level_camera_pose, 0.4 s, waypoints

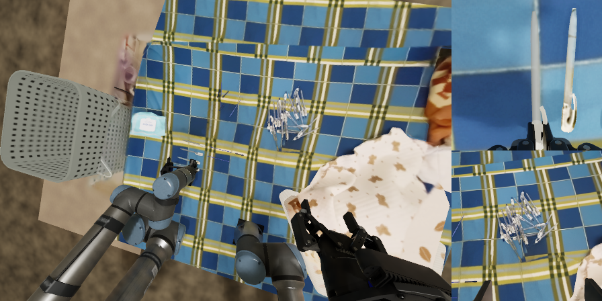R 177 343 -140, 13 86 49, 97 0 -26, 88. L -250 749 -138, 0 100 0, 20 0 98, 11. Camera 781, -12 99 -5, 99 12 0
R544586215513586549597500474088 L438687215500600500520500598011

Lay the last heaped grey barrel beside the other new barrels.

L436691212500600500524500597003
